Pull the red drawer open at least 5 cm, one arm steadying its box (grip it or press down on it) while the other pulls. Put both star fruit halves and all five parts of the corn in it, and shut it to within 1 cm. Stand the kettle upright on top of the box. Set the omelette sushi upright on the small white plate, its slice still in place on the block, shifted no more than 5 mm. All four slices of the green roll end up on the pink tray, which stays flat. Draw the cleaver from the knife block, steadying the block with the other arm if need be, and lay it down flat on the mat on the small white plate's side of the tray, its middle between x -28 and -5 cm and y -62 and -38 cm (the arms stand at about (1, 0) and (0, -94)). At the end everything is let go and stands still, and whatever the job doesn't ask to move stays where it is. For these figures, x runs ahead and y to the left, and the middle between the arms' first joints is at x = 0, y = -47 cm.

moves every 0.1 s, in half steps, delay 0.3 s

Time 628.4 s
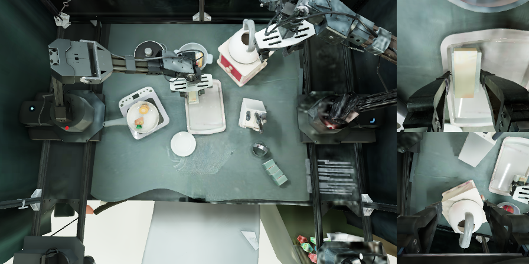C579 R553666339498600500404498472063 L493733331502600501599498511039

R512520433500492500500
R513524426500490500500
R513524431499490499500
R514524430499490499500 L504482501501508499500
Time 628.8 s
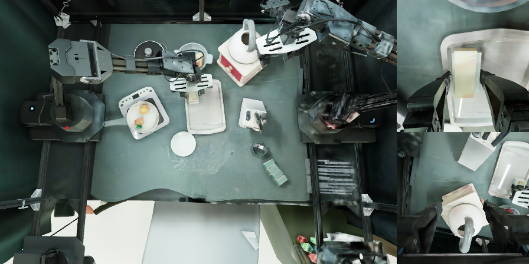C579 R554668334498600500404498471063 L493733331502600501599498511039

R514526427500492500500 L509466502501514499500
R514526424500490500500 L513454501501518499500
R514528424499490499500 L512454492501522499500
R516532425499490499500 L510460480501528499500
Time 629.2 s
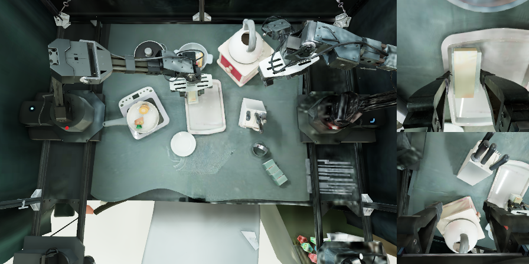C579 R556672320498600499406498466063 L493731331501600501600499508039

R514534427500490497500 L510462471500530497500
R513536428500490497500 L504472450500530497500
R513540428500490497500 L498480436500528497500
R513540431500492500500 L491488425499528499500
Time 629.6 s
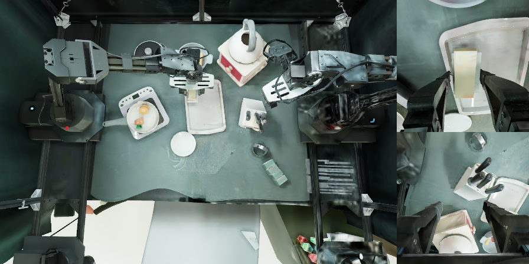C579 R559676308497600499408497462063 L494725330501600501600499495039

R513546434501490499500 L487496424500528500500
R513548434500490497500 L486500426500530500500
R513550437500490497500 L486502429500530500500
R512556438500492497500 L485504430500530500500
